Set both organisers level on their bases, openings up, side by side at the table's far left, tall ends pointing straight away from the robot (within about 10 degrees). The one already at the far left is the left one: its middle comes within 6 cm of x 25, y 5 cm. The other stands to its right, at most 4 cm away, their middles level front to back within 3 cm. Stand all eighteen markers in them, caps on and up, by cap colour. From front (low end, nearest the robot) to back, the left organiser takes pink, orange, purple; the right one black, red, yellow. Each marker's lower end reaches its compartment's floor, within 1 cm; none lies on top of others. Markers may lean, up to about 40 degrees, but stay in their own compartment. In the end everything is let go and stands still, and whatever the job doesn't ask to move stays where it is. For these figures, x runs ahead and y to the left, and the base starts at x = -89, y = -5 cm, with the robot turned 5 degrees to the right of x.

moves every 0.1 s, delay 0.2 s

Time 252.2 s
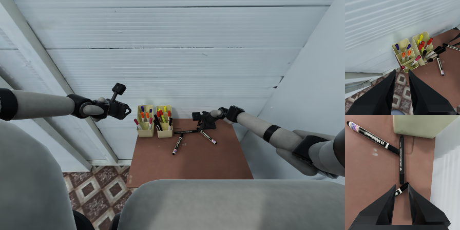C546 R540653373456589511492484598029e593576290 L447610368530570565591500457029e422519273

L500503497
hold
hold
hold
L501497501
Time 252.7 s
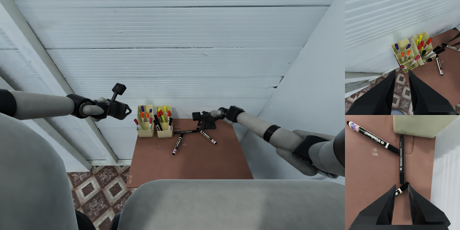C546 R541653373456589511492484598029e593576290 L447611367530571564590500457029e422520272

L500497501
L500498500
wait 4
R496509501
R492519503
R488521504
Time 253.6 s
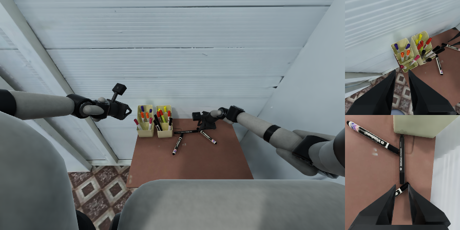C546 R540655373456589511491484598029e591576290 L447611368530571564590500457029e422520272

R486520503
R490512503
R494505502
R498500503501501500471
R500499503501501500471
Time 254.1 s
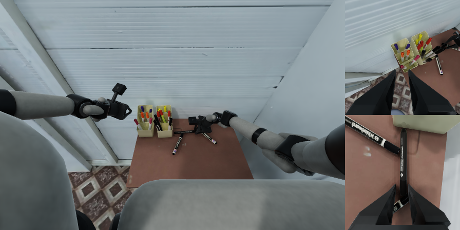C546 R536663374456589509491485598024e584580292 L447611368530571564590500457029e422520272

R500499502501501500482
R501499502501501500482
R501499502501501500482
R501492501
R500485500
R498470494501497498490
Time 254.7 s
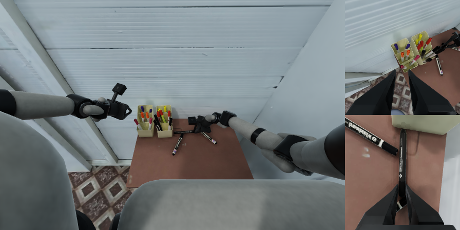C546 R535662374455589510491484598019e587578292 L447611368530571564590500457029e422520272

R502460488502494496490
R502448484503491494490
R503446480503490492490
R501446476504489491490
R499447473504489491490
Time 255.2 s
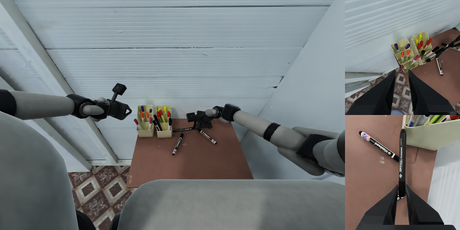C546 R533643367461592509479481596019e596570289 L447611368530571564590500457029e422520272

R497448472504489490490
R495448474504489490490
R492448474506489489490
R491449474506489488490
R487450472507488488490
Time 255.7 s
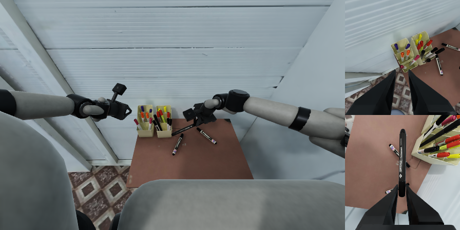C546 R529619353475596510456480588019e605553287 L447611368530571564590500457029e422520272

R485450474508489488490
R482453474508489487490
R480456477509488487490
R475460479510488488490
R473462480510488488490e474456515
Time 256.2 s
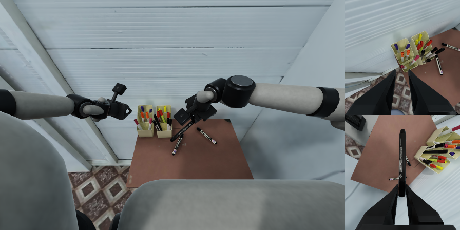C546 R522597339495598519435482574019e603536290 L447611368530571564590500457029e422520272

R473469484511488487490e468452514
R473471491513488487490
R475479497513489488490
R476485499512490489490e461465508
R477493505513490489490e458465506
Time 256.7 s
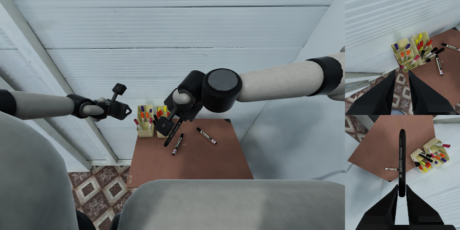C546 R509584332510592539418485555019e589519296 L447611368530571564590500457029e422520272

R475494511515489490490
R477502517514488491490
R479508520514488491490
R483514525513489492490e465493505
R483516525511489493490e468497505
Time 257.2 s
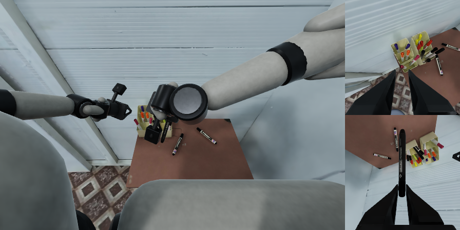C546 R499585338517577561407491537018e572510300 L447611368530571564590500457029e422520272

R487511521509492495490
R490513521508493496490
R490518524508492497490
R492522527507492496490
R493523525506492496490
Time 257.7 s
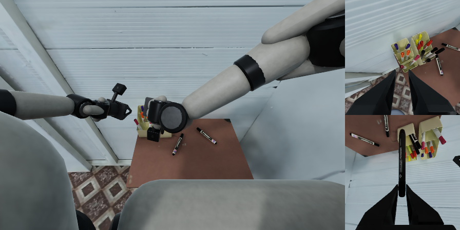C546 R493593351513563576402495521018e560512303 L447611368530571564590500457029e422520272

R493522525506492497490
R495523525506493497490
R496516516503496498490
R496513512502496499490
R495512513503495500490
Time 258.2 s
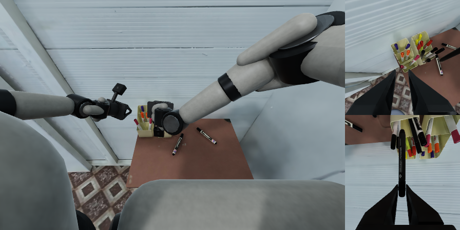C546 R492603365509554584401500511018e555521306 L447611368530571564590500457029e422520272

R499513514503496499490
R500512510501497498490
R497508507501497499490
R497506505
R499506504501498500490
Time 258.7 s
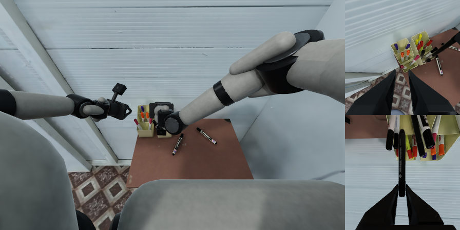C546 R490608371504550587400500504018e553526307 L447611368530571564590500457029e422520272

R499506505
R499506505501499499490
R498505505
R498506503500498500490
R499504501
